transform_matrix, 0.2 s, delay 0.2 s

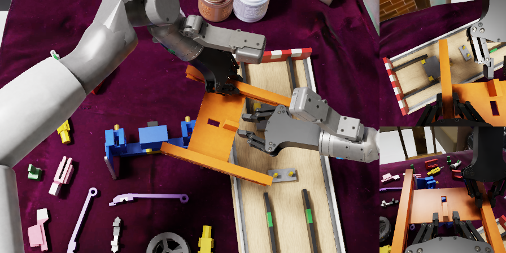R 418 -73 255, 23 89 -39, 97 -24 2, 24. L 505 -54 237, -14 -60 -79, -97 23 -1, 17. Camera 126 13 1113, 32 2 -95, 6 -100 0
right matrix: 0.081 0.970 0.228 0.418 0.385 -0.241 0.891 -0.073 0.919 0.016 -0.393 0.255; gripper: 0.024
left matrix: -0.186 -0.973 -0.136 0.505 -0.768 0.231 -0.598 -0.054 0.613 -0.007 -0.790 0.237; gripper: 0.017

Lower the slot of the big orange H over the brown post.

right matrix: 0.077 0.972 0.223 0.423 0.380 -0.235 0.895 -0.057 0.922 0.015 -0.387 0.247; gripper: 0.023
left matrix: -0.185 -0.973 -0.135 0.505 -0.768 0.229 -0.598 -0.054 0.613 -0.007 -0.790 0.237; gripper: 0.000
